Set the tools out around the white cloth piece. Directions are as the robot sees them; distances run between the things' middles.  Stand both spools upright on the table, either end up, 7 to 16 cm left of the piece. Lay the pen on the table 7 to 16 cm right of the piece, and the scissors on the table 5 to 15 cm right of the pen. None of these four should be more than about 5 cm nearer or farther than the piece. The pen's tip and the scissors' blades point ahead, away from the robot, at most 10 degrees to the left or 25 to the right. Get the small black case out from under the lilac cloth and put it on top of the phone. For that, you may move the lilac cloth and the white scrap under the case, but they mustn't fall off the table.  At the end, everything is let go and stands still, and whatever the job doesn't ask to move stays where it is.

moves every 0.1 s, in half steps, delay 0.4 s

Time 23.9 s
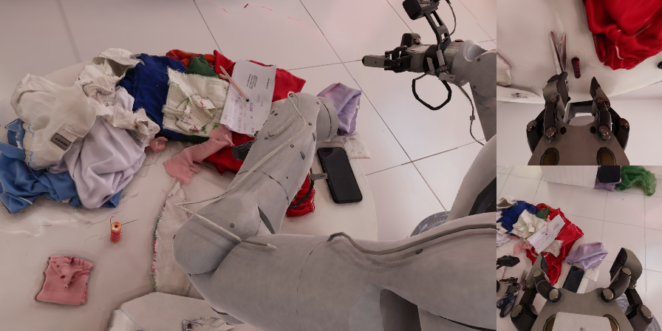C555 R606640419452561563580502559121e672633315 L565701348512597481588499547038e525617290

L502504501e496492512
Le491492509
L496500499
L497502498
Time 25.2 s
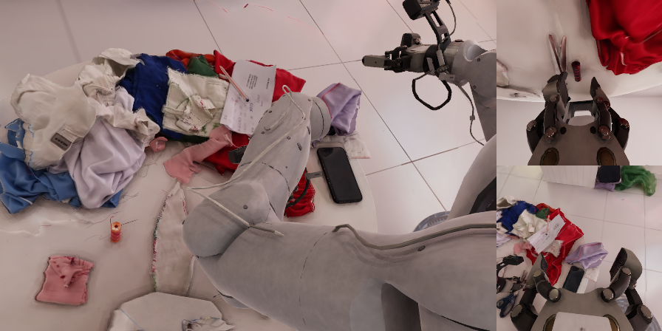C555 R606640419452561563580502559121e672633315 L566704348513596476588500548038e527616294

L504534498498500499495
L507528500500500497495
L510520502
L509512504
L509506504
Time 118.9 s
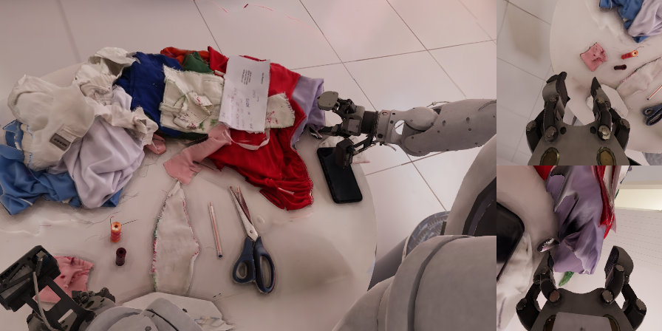C555 R597700420417544535460410517101e682605370 L476674286455583534561501579041e518575200

R483490469498522496500
R471496461497522498500
R470500462497524498500
R473508476497514498500
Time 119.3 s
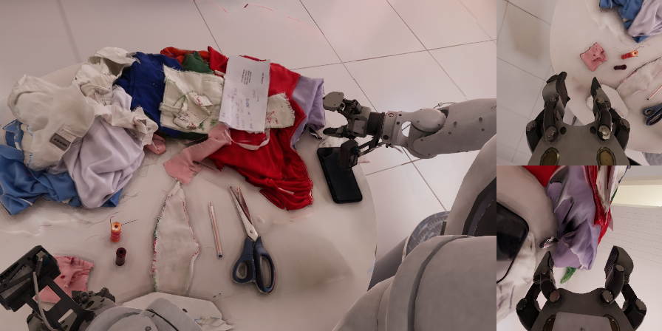C555 R599697418422546541459411521101e686603370 L476674286455583534561501579041e518575200

R470510487
R483512507
R484514509
R486510510
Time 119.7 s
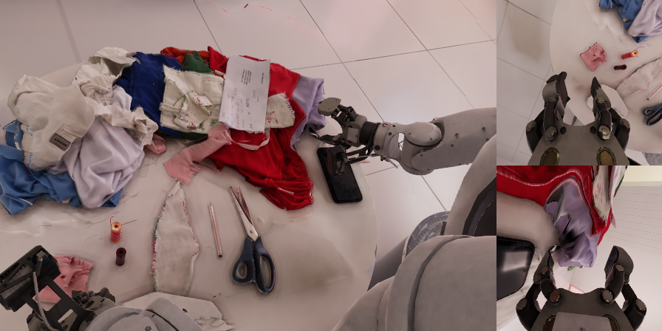C555 R594697411429549551460413529101e686603370 L476674286455583534561501579041e518575200

R486508510
R489506509
R490506508
R494504505
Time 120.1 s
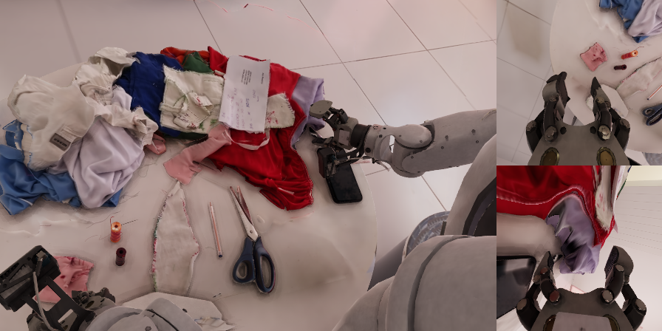C555 R591700412430549551460413529101e682606369 L476674286455583534561501579041e518575200

R500500507
R506498509
R509498511
R512498514
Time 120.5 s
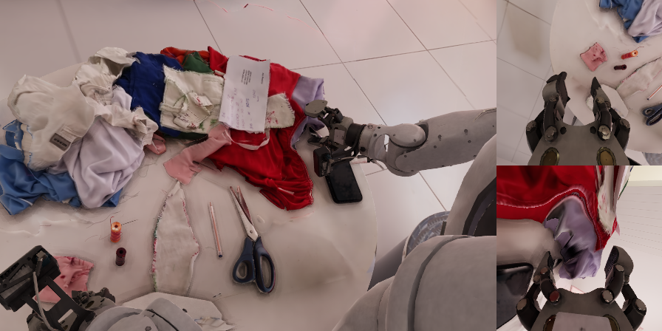C555 R589702414430549551460413529101e680607369 L476674286455583534561501579041e518575200

R514498512
R514498512
R514498512
R514498512
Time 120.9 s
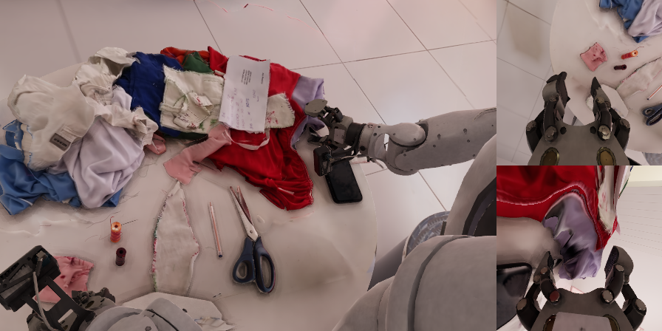C555 R590702414429549551460413529101e680607369 L476674286455583534561501579041e518575200

R512498514
R509498511
R507498507
R504498505
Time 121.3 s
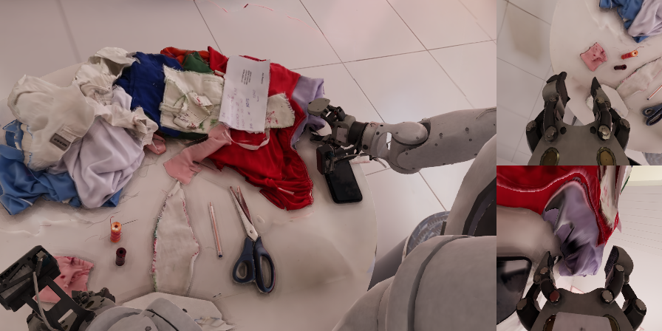C555 R592702416429549551460413529101e681607369 L476674286455583534561501579041e518575200

R502498504
R502498504
R502498504
R502498504
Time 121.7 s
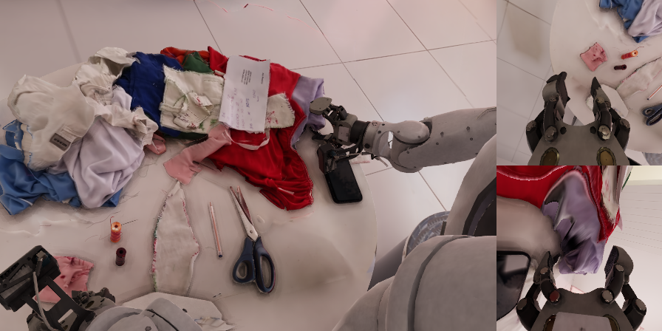C555 R593702417429549551460413529101e681606369 L476674286455583534561501579041e518575200

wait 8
R502496497502498501500
R506492492502496504500
R508492489500494503500
R506498487
R507494490502494501500
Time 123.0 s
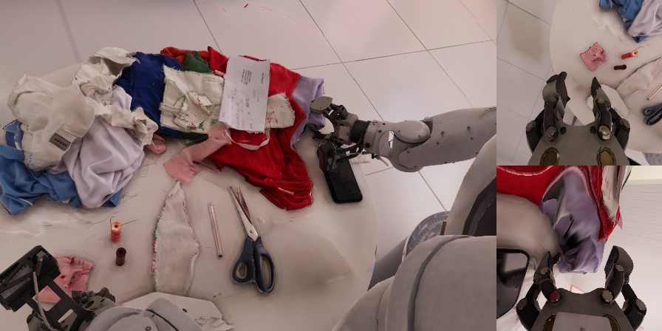C555 R593701417429548551461413528101e682606369 L476674286455583534561501579041e518575200

R506490492503494502500
R509490494502494501500
R507490493500494503500
R506488495502494504500
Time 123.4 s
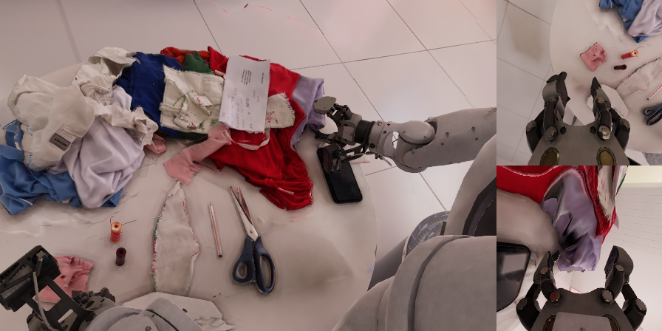C555 R594699416427547550461411526101e684605369 L476674286455583534561501579041e518575200

R505494496
R504500501
R505500506
R509500511
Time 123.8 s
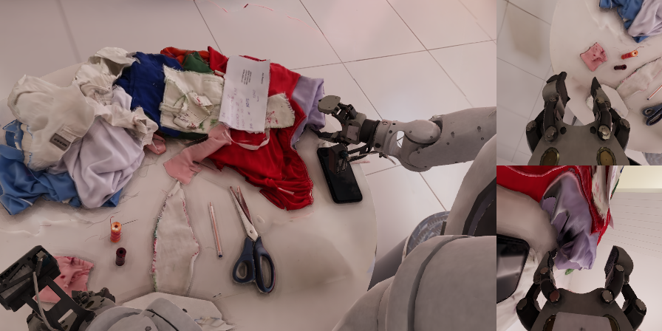C555 R596697415424544548463410523101e686604369 L476674286455583534561501579041e518575200

R510500514
R508500513
R508500513
R508498513
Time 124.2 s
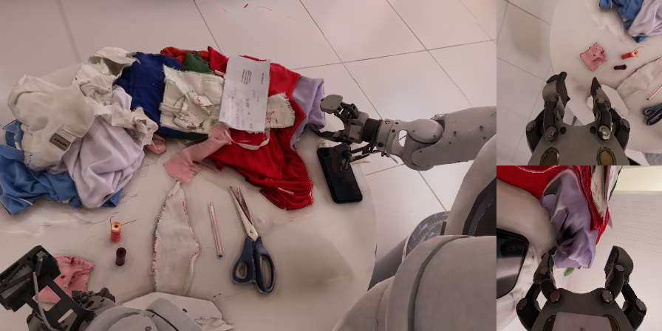C555 R597697416424544547462410523101e686603370 L476674286455583534561501579041e518575200

R508498513
R508500513
R508502513
R508504513
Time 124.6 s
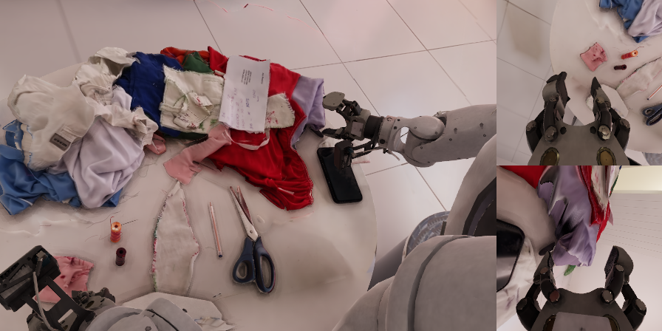C555 R599696419424544547462410523101e687603370 L476674286455583534561501579041e518575200

R505504511
R503506510
R503506510
R505506511
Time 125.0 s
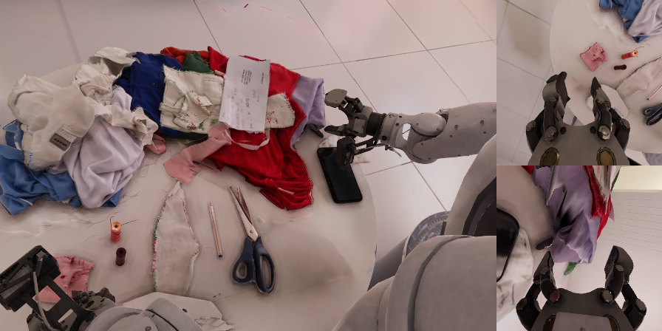C555 R601696422424544547462410523101e686603370 L476674286455583534561501579041e518575200

R503506510
R499510504
R494514498
R492518494
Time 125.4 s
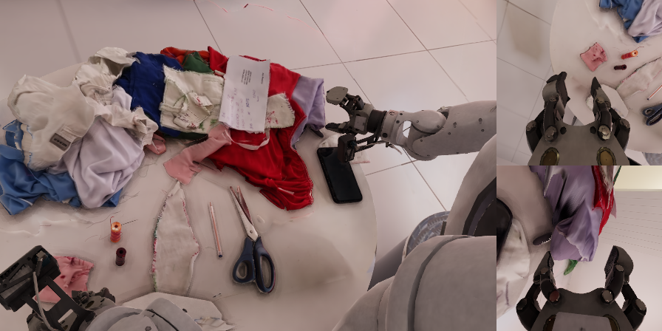C555 R602697424424544547462410523101e686603370 L476674286455583534561501579041e518575200

R491516496
R489512495
R486508492
R489506492
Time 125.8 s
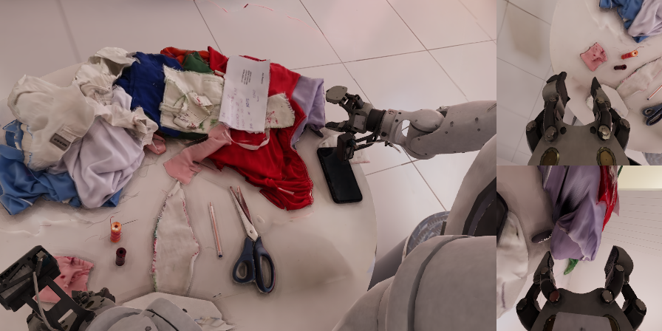C555 R602699425424544548462410523101e684605370 L476674286455583534561501579041e518575200

R491506489
R492504487
R487504484
R485504482
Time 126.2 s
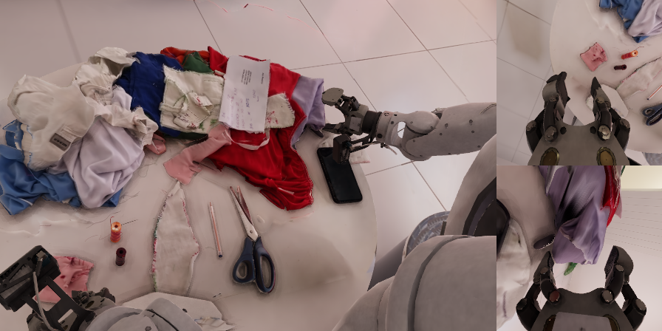C555 R600700425424544547463410523101e682606369 L476674286455583534561501579041e518575200

R487504484
R488504482
R492504487
R495504489
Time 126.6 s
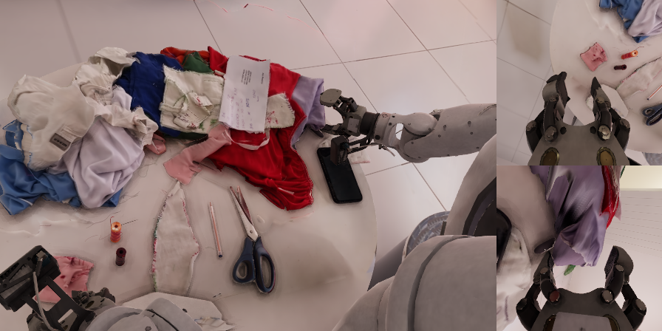C555 R598700424424544548463410523101e682606369 L476674286455583534561501579041e518575200

R497504493
R497504493
R497504493
R497504493
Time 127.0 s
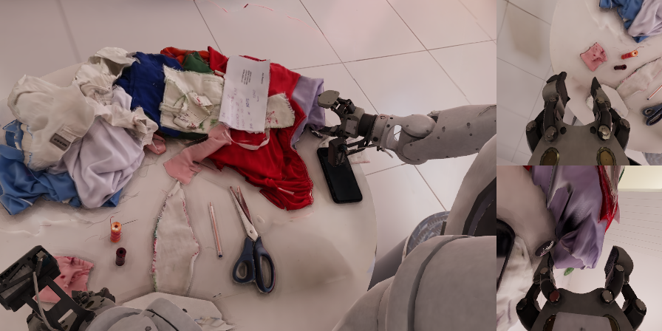C555 R597700423424544548463410523101e681607369 L476674286455583534561501579041e518575200

R499502494
R500502497
hold
hold
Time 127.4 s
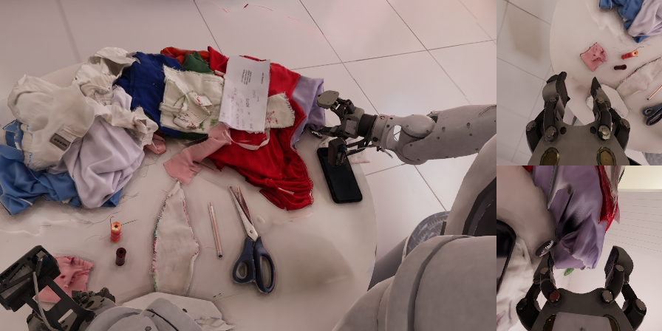C555 R597701422424544547463410523101e681607369 L476674286455583534561501579041e518575200

hold
hold
R498498499504506505500
R497496498506514509500
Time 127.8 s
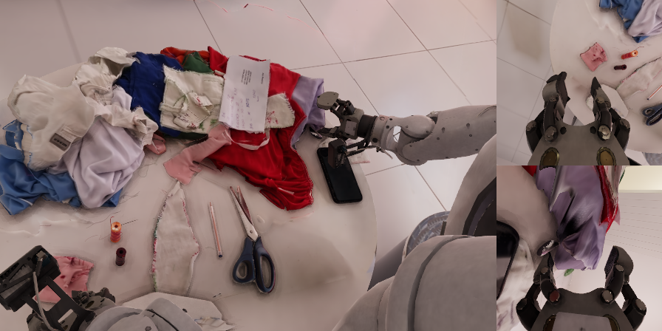C555 R597701422424544547462410523101e681607369 L476674286455583534561501579041e518575200

R492500490503510507500
R489500485
R489498495
R490498500
R492498497
R492498494
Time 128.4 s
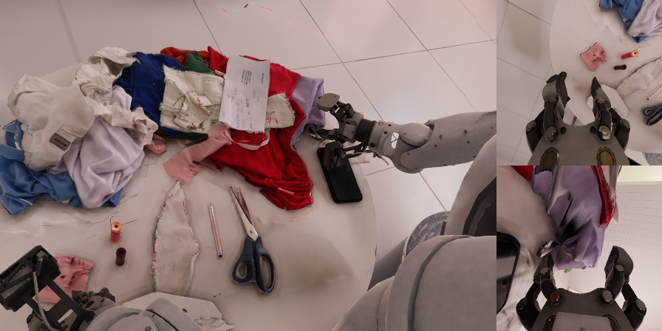C555 R596701421425540553467408523101e680609368 L476674286455583534561501579041e518575200

R491498496
R491498499
R491498496500496500500
R490498490502492501500
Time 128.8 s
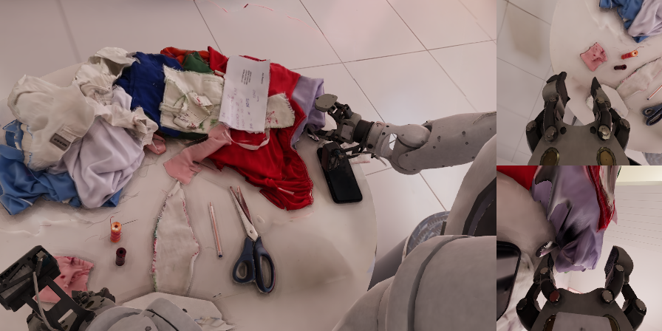C555 R595701420425540553468408523101e680609368 L476674286455583534561501579041e518575200

R490498490502490501500
R491498491500490500500
R495498497
hold
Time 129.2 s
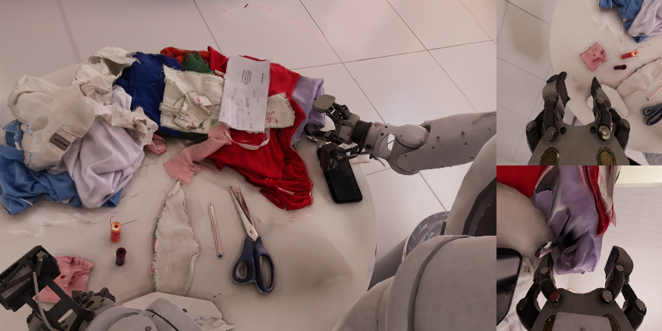C555 R593701419424540551467408522101e680609368 L476674286455583534561501579041e518575200

hold
hold
hold
R501498506500504500500
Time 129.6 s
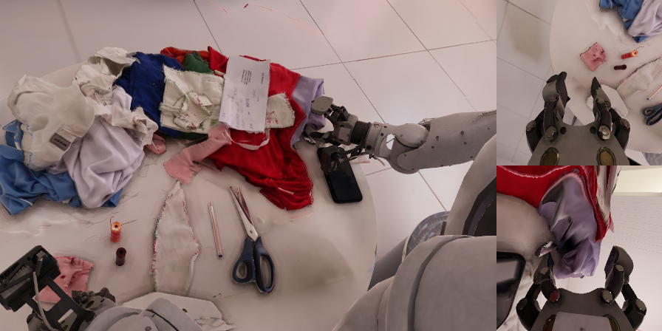C555 R592701417421539547466408521101e679609368 L476674286455583534561501579041e518575200

R500498507500508500500
R495498504500506500500
R491498499
R489498492500498500500
R488498489500496500500
R489500488498492499500
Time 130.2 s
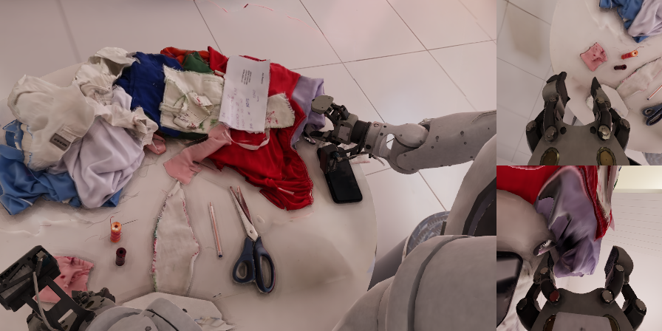C555 R592700418423540550466408521101e679609368 L476674286455583534561501579041e518575200

R488500486498488499500
R493500493498492499500
R495500494501490498500
R492500490500484500500
